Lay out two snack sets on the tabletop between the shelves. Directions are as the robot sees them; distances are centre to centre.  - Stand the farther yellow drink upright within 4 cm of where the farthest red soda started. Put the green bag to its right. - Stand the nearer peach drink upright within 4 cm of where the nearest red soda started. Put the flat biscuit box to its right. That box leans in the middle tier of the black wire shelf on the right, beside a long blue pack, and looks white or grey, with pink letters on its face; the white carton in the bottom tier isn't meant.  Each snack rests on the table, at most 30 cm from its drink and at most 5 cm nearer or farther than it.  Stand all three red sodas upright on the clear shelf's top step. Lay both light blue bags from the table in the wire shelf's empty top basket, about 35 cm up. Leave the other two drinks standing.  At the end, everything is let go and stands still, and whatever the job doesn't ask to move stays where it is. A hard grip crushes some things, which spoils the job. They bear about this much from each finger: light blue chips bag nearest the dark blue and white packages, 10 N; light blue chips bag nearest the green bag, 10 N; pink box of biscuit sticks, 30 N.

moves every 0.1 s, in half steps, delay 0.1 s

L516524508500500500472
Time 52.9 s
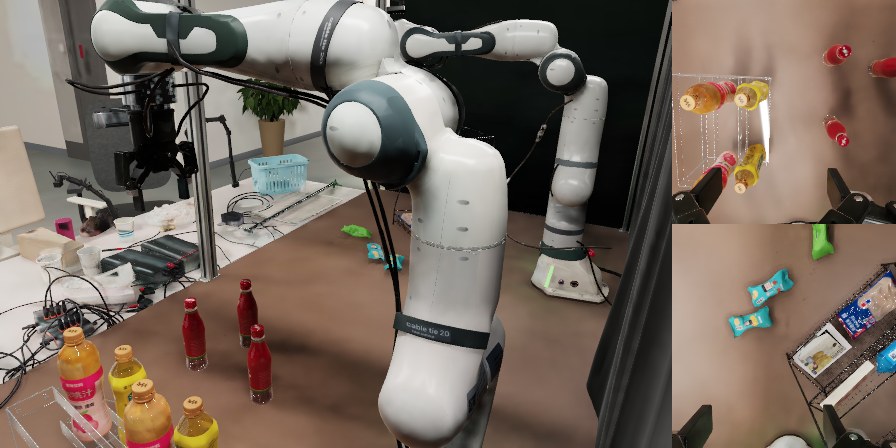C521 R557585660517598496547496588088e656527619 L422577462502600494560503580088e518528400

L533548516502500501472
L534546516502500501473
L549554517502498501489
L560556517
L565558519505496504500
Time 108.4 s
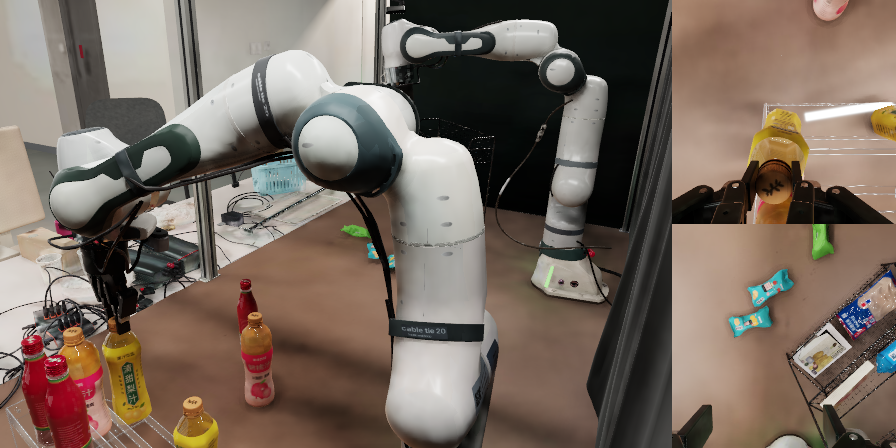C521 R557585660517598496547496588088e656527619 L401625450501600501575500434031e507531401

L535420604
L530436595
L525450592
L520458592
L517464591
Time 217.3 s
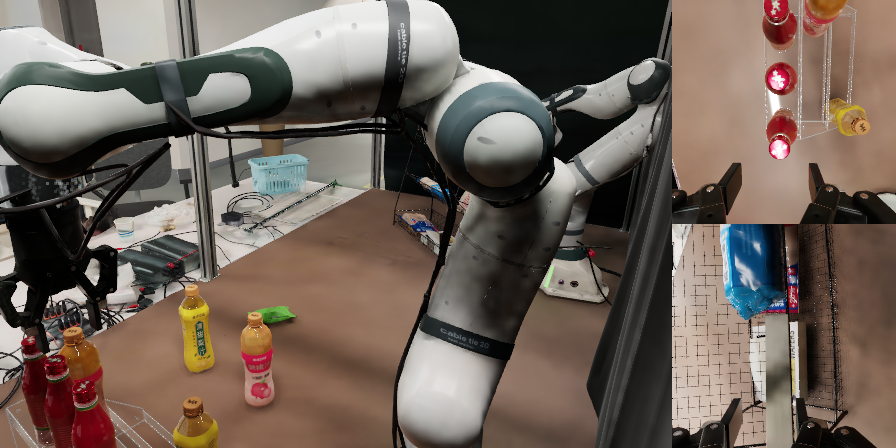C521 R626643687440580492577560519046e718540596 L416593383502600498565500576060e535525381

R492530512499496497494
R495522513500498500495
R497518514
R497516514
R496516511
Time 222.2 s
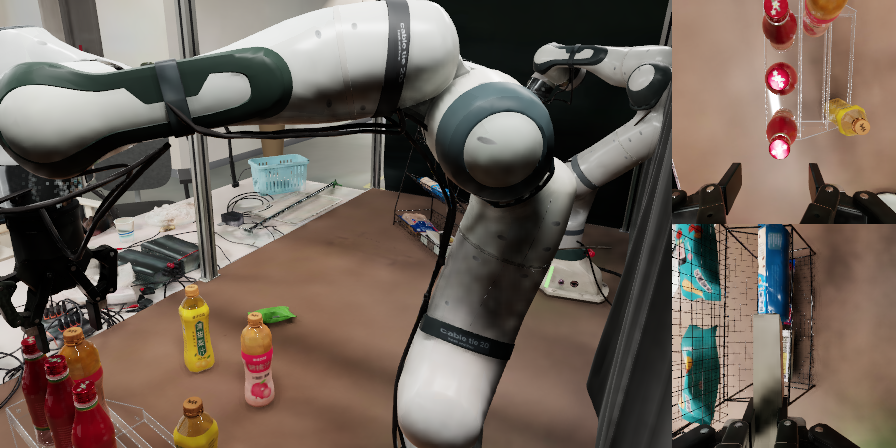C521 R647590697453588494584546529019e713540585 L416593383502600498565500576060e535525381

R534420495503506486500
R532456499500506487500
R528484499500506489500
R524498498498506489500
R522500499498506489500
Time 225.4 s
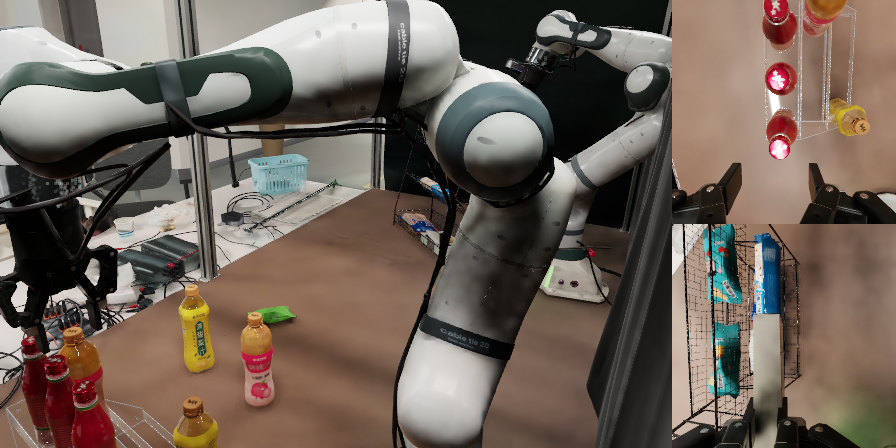C521 R650568695466594499590533528019e709537587 L416593383502600498565500576060e535525381

R414404486507488479500
R403444485505484487500
R403474485503482491500
R410494483499482496500
R412502479498482499500
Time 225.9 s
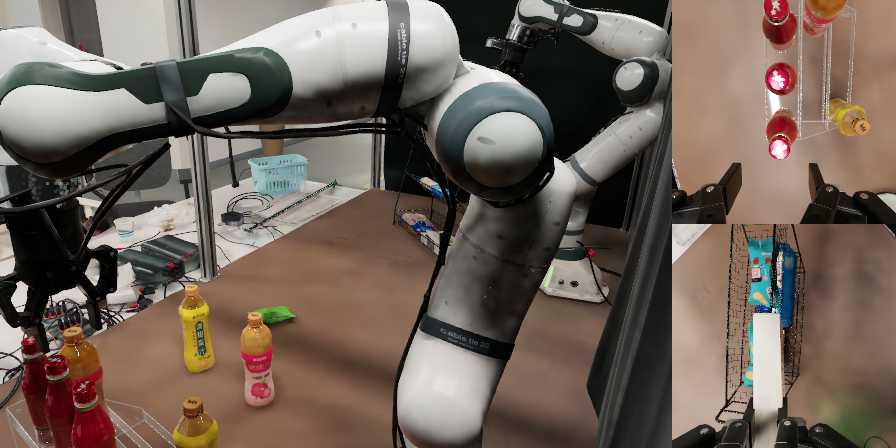C521 R633556691476597501590521538019e703533592 L416593383502600498565500576060e535525381

R409504474499482502500
R406502473501482504500
R398504470500482506500
R394506469499482508500
R396508470499482508500
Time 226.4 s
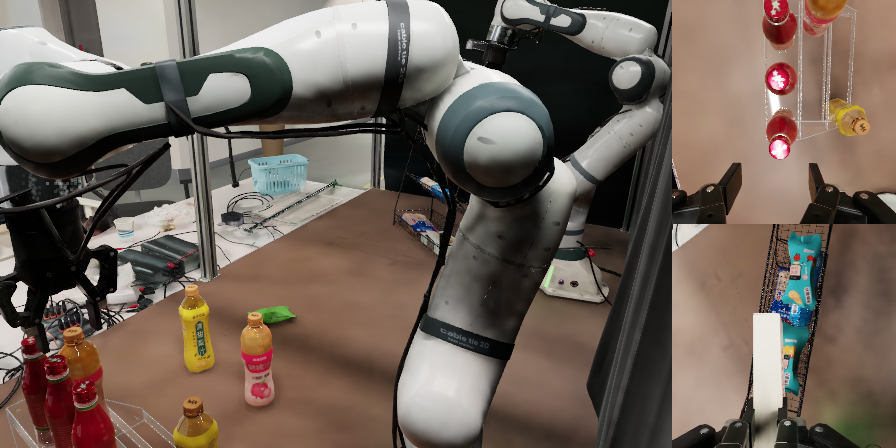C521 R618557685480598501586517549019e700531596 L416593383502600498565500576060e535525381

R398512466497482508500
R399514462497482508500
R401516461497482508500
R405520458498482506500
R406524454498482506500
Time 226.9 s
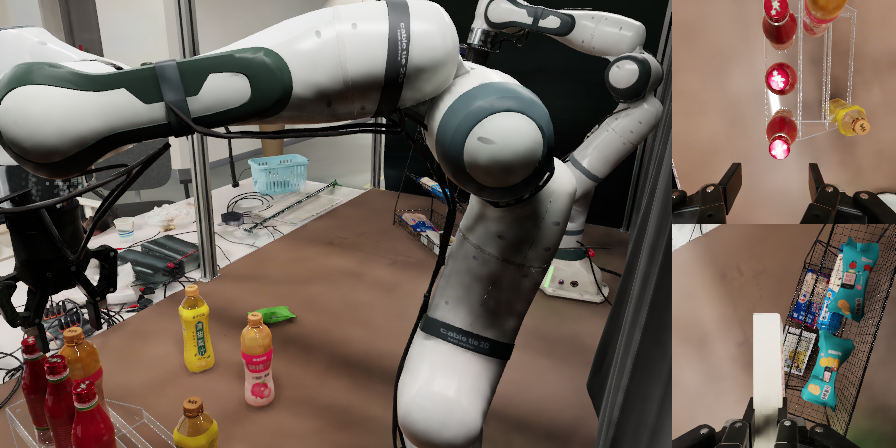C521 R602559679481598500579516559019e697529599 L416593383502600498565500576060e535525381

R409526453497482508500
R411532447497482508500
R414536442495482507500
R421540442495482507500
R425544437495482507500
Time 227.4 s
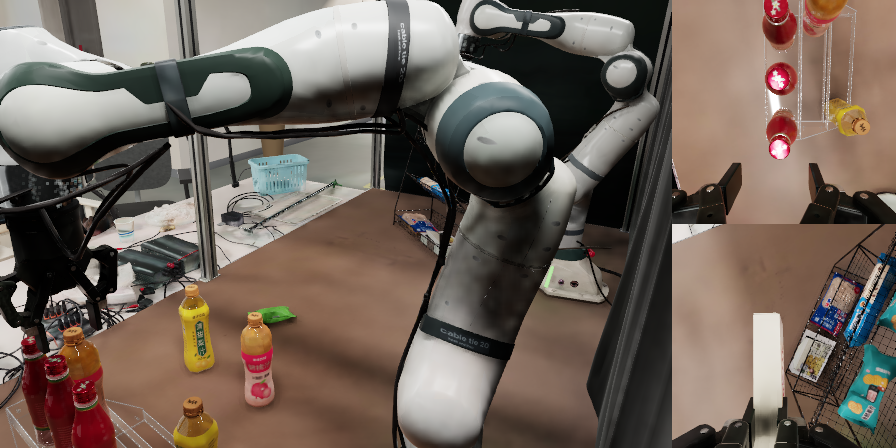C521 R587564669482598500571514569019e693528601 L416593383502600498565500576060e535525381

R427546436495482507500
R432546435495482507500
R437550433495482507500
R440552430495482507500
R444552431496482505500
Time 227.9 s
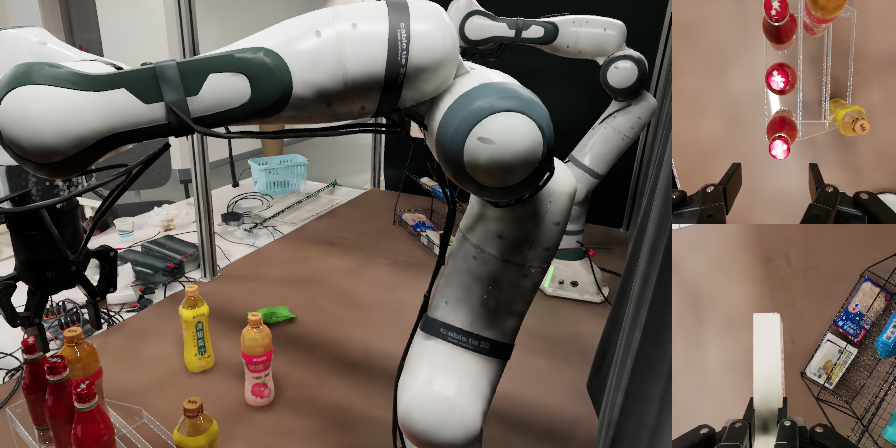C521 R576571658482598499563512577019e691527602 L416593383502600498565500576060e535525381

R444554429496482505500
R445556428496482505500
R446556430495482507500
R447556428494482506500
R447556428494482504500
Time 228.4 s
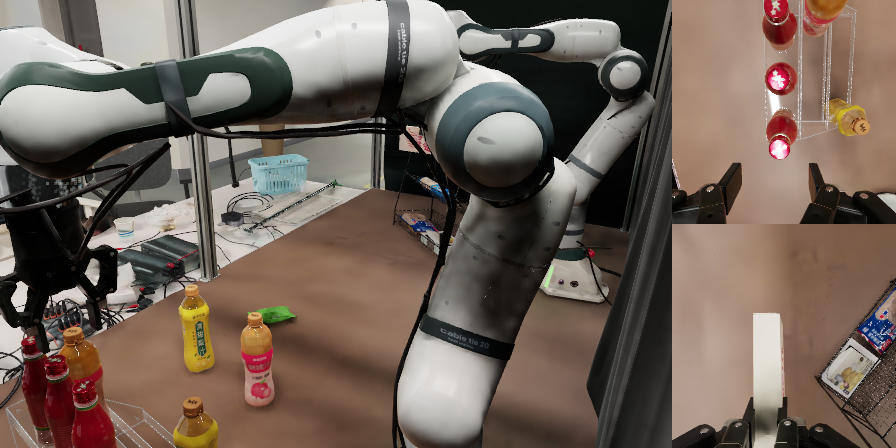C521 R566580645483599499553510584019e689527602 L416593383502600498565500576060e535525381

R450554431494482504500
R448556431494482504500
R446558430494482504500
R448556431494482504500
R448556431494482504500
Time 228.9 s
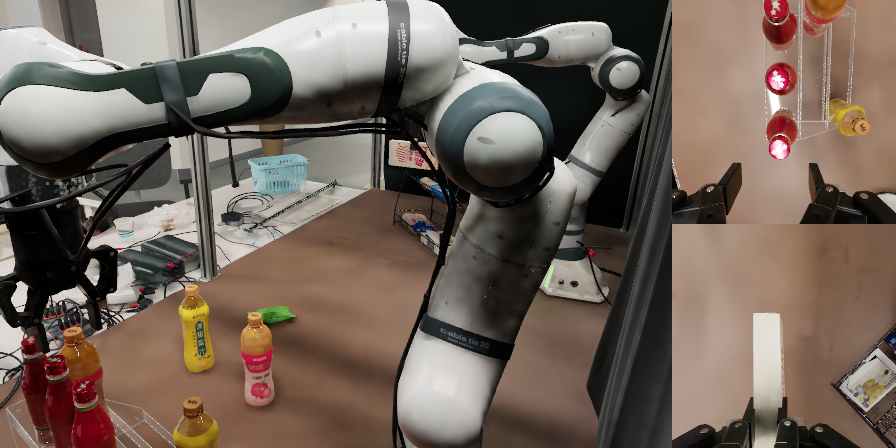C521 R557588632484599499543508590019e685526604 L416593383502600499565500576060e535525381

R448556431495482502500
R451554434495482502500
R449556433495482502500
R449556433495482502500
R451554436495482502500
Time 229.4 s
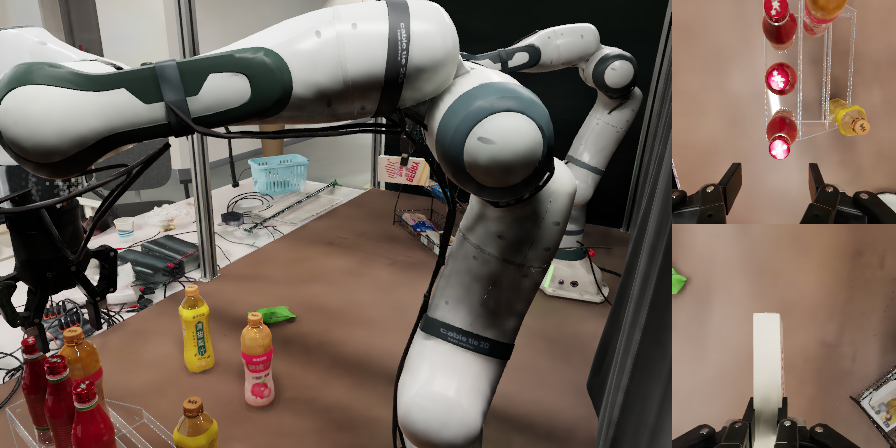C521 R549597619485599498532507594019e679525605 L416593383502600499565500576060e535525381

R449554435495482502500
R448554437496480501500
R447550441497480501500
R444548442497480501500
R442548443499480502500
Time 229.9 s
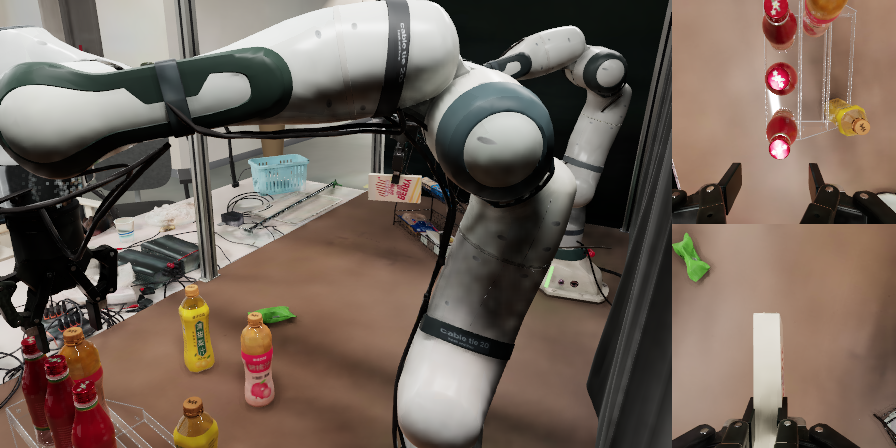C521 R541607605486599496522507597019e670525606 L416593383502600499565500576060e535525381

R442548448500480500500
R440548449502478501500
R438550448502478501500
R440548449502480501500
R440550447502480501500
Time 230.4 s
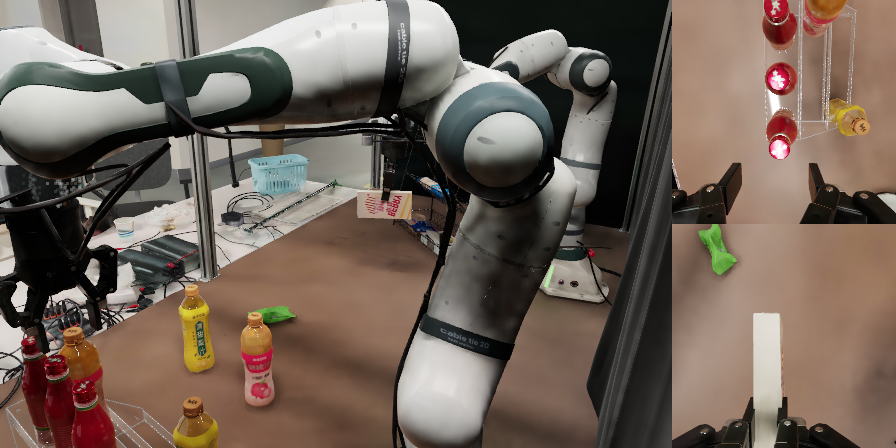C521 R532615592487599495509506599019e659527608 L416593383502600499565500576060e535525381

R438550446502480501500
R440548447502482501500
R439550444502482501500
R437550444502484501500
R437550444500484500500
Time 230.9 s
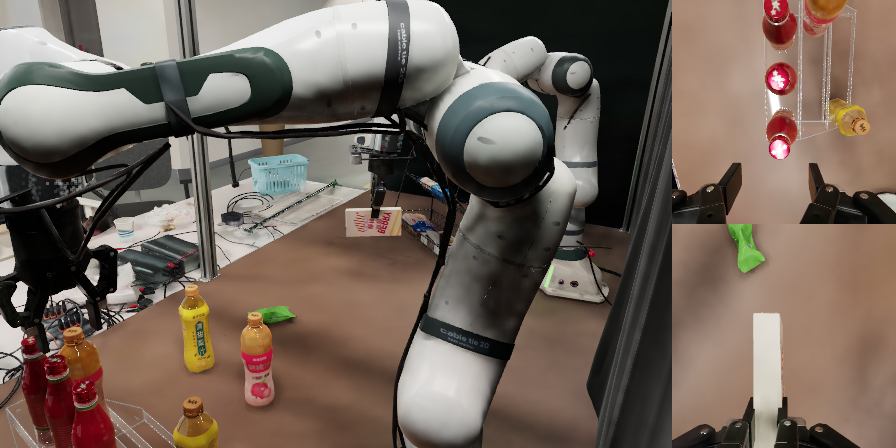C521 R524624579489599496496504600019e646530609 L416593383502600499565500576060e535525381

R435550443500484500500
R435550443500484500500
R435550443502484501500
R436550441502484501500
R435550439500484500500
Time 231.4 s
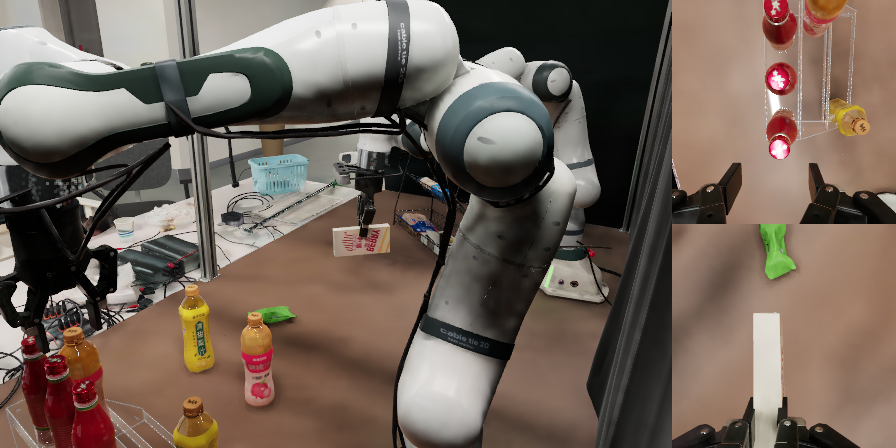C521 R515633567490599496484502599019e633537608 L416593383502600499565500576060e535525381

R438548442500486500500
R438550442501484498500
R438550442503484499500
R439548444503484499500
R439550444503482499500
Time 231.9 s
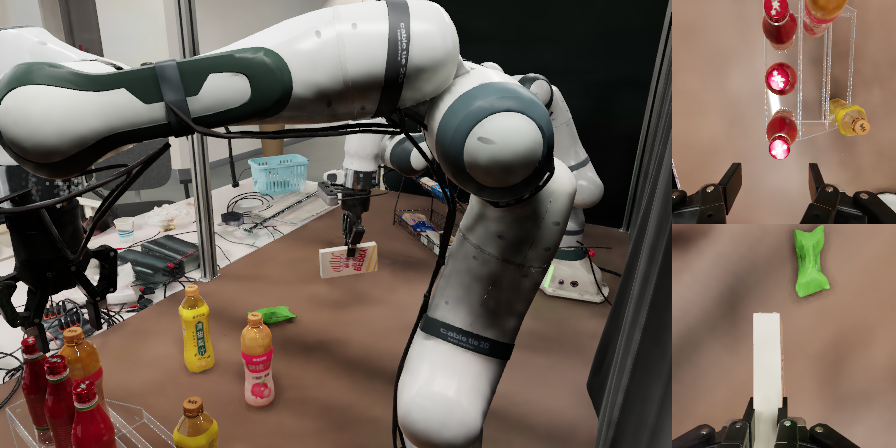C521 R506642554491599496473501596019e620547604 L416593383502600499565500576060e535525381

R438552446503482497500
R440550449503480497500
R439556451503482499500
R438562453503482499500
R447554464502486501500
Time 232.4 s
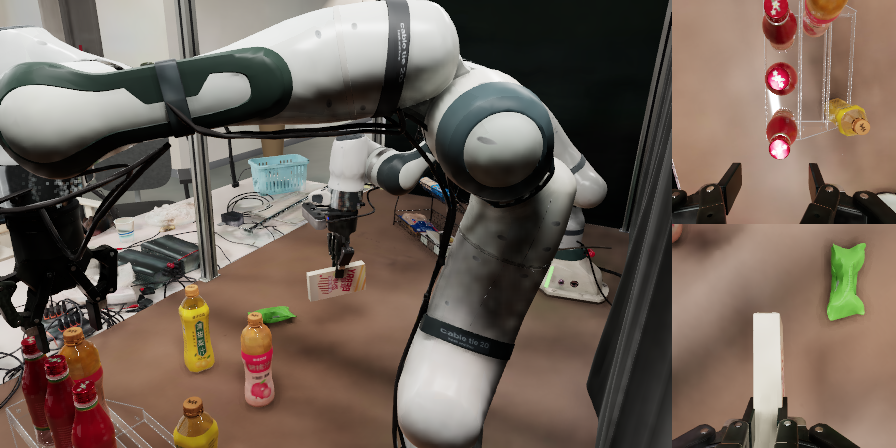C521 R498652541492600497464500593019e609559598 L416593383502600499565500576060e535525381

R450560467500490500500
R453566471500492500500
R455574471500494500500
R457578472
R464560483
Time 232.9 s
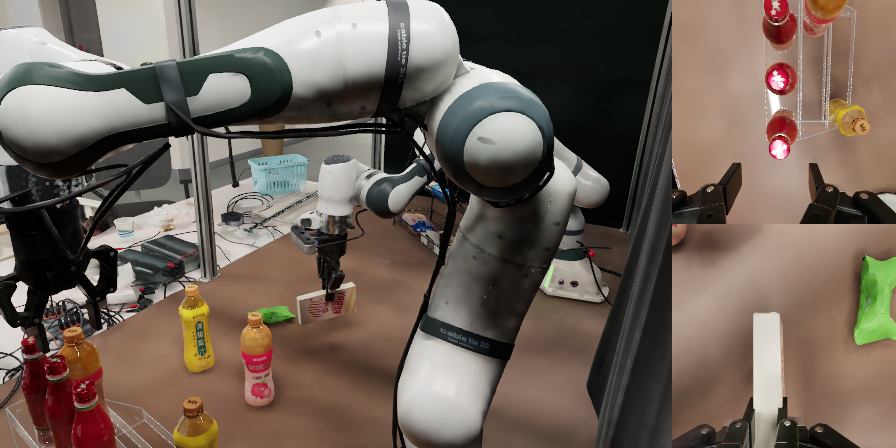C521 R493664533493600497462500592019e603573592 L416593383502600499565500576060e535525381

R466554488
R470544494
R473536497
R478534501
R481530506501494503500
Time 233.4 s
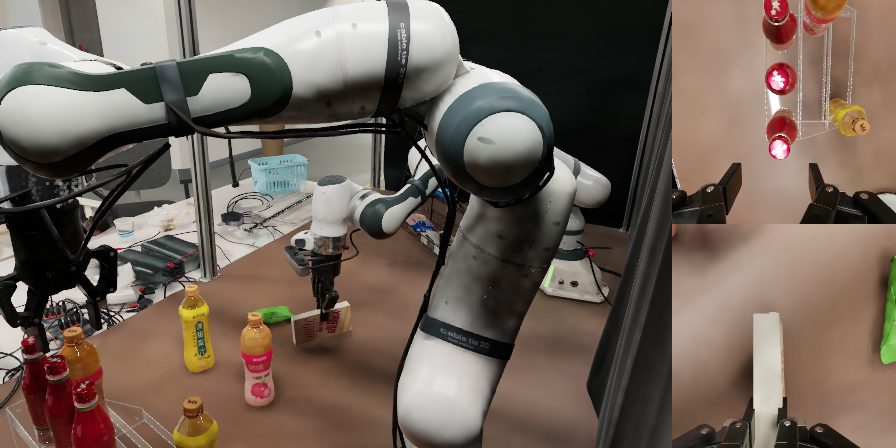C521 R490674529493600497462501593019e600583588 L416593383502600499565500576060e535525381

R484528509501494503500
R485518512501494503500
R485516512
R484516509501494503500
R484520509501494504500
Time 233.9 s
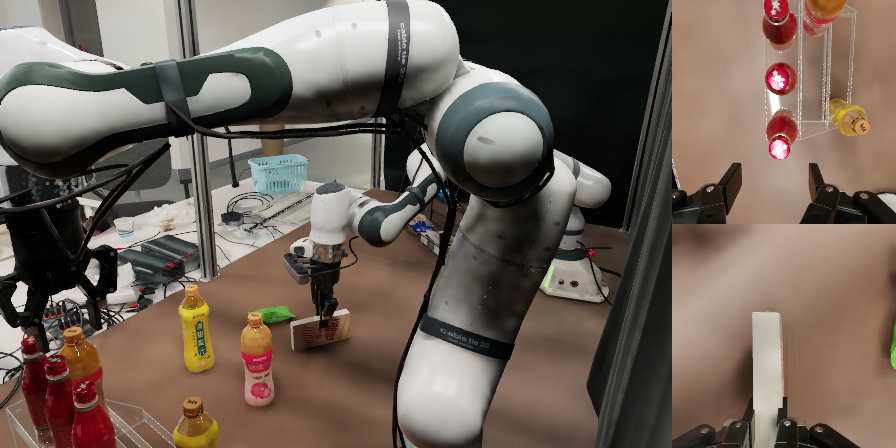C521 R490677529494600497462500592019e599586587 L416593383502600499565500576060e535525381

R484524509
R486524510
R486524510
R487522508
R488520509
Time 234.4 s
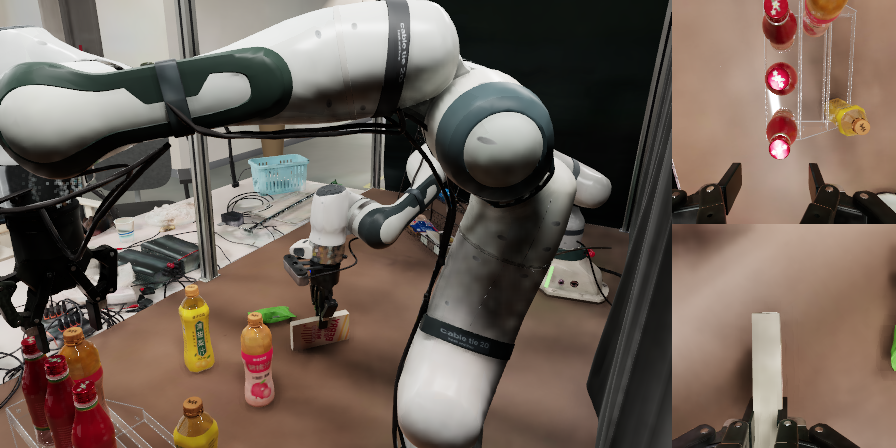C521 R489678529493600498462500592019e599587586 L416593383502600499565500576060e535525381

R488520509
R488518509
R488518509
R488518509
R488518509
R488518509
R491516507
R494512506
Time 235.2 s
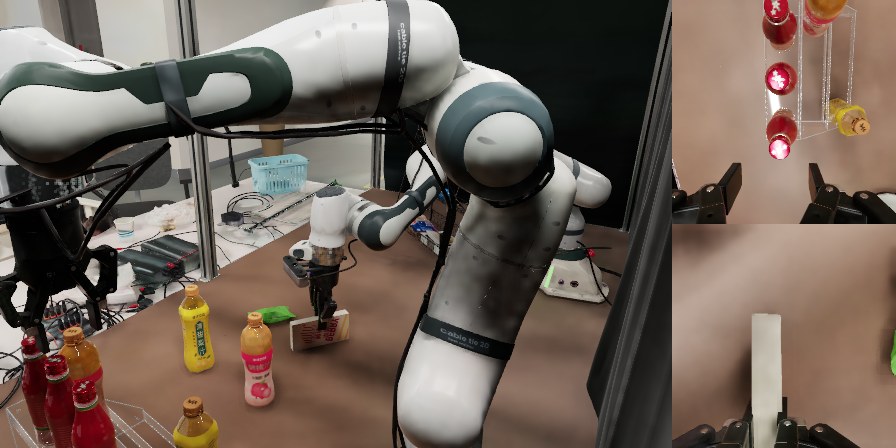C521 R488679530493600497460499592019e599588586 L416593383502600498565500576060e535525381

R494510504
R496508505
R496506505
R496506505500500500532
R495504507500500500532
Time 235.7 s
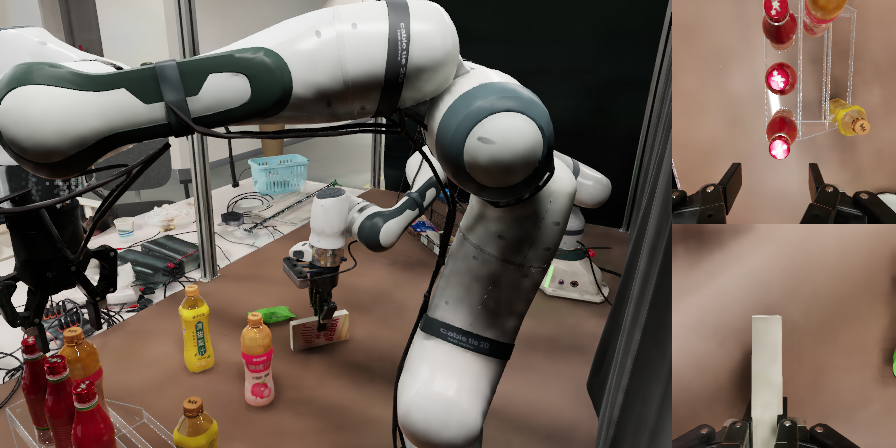C521 R488680530492600497460499592019e599588586 L416593383502600498565500576060e535525381

R495502507500500500531
R494496504500500500517
R497466503500500500505
R499440504
R504406506
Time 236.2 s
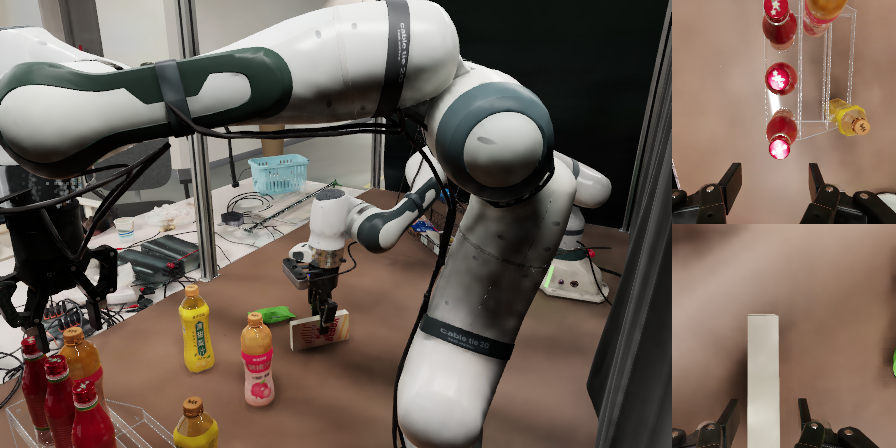C521 R487680530492600497460499592050e599587586 L416593383502600498565500576060e535525381

R514380509
R520372509
R525376509
R526414505498498495500
R525452502496498494500
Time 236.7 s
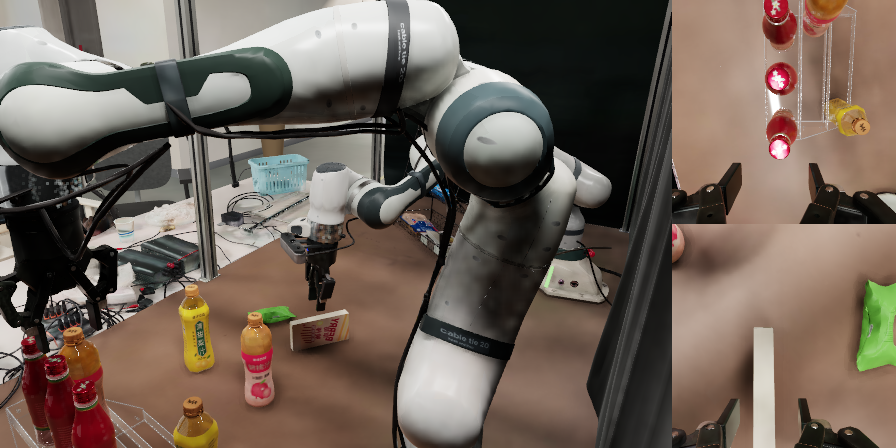C521 R486661531489599499461496592050e600582586 L416593383502600498565500576060e535525381

R525480500494498492500
R527494501494498492500
R527494501494498492500
R525492500494498492500
R523488500494498492500
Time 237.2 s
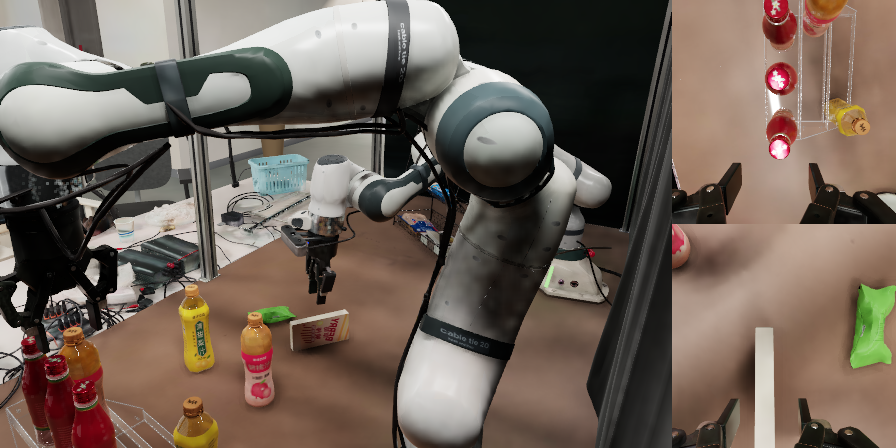C521 R487660531489599500460496592050e601580587 L416593383502600498565500576060e535525381

R523488500494500494500
R523488500494500494500
R523488500494500494500
R521486501494500494500
R521486501494500494500
R520488503496500494500
R520492503496498494500
R522494504496498492500
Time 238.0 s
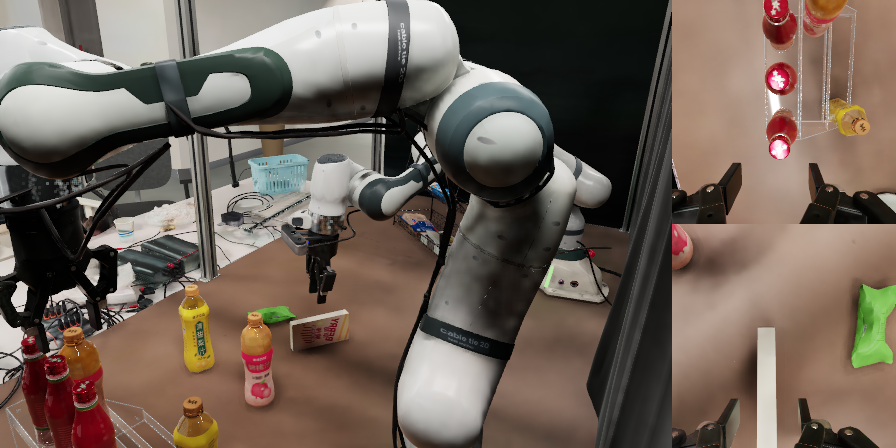C521 R487659531490599499460497592050e601579587 L416593383502600498565500576060e535525381

R522494504496498492500
R520494503496500492500
R520494503496500492500
R520494503496500492500
R520494503496500492500
R520494505496500492500
R517494506498498495500
R513494507
R513496505
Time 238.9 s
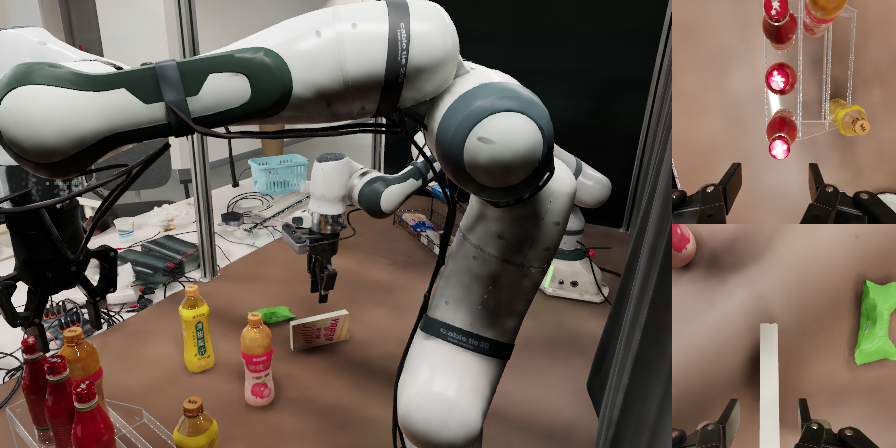C521 R488659531492600498460499592050e601579587 L416593383502600498565500576060e535525381

R512498502
R511498500
R510498501
R508498501
R508498501
R508498501
R508498501
R508498501
R508498501
R508498501
R506498500
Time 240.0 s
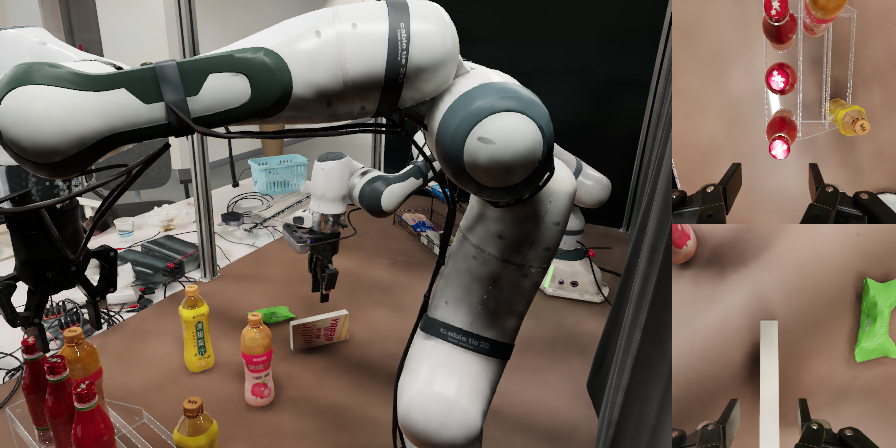C521 R489658531492600498460499592050e602578587 L416593383502600498565500576060e535525381

R504498501
hold
hold
hold
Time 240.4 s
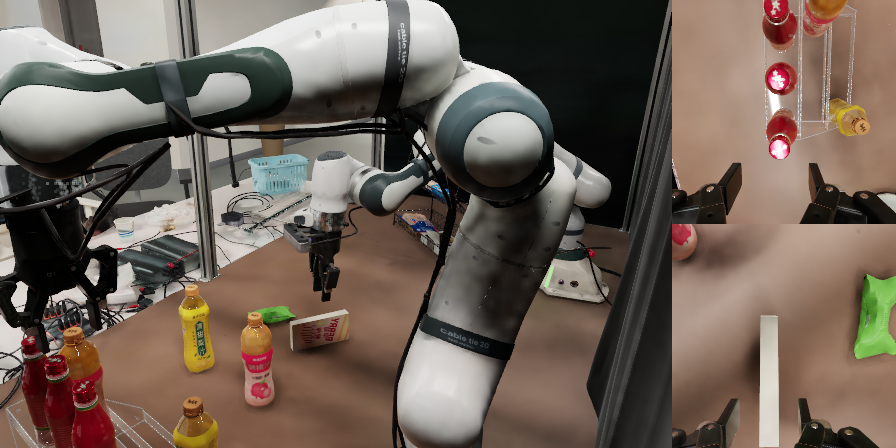C521 R490658532493600498460499592050e602577588 L416593383502600498565500576060e535525381

done
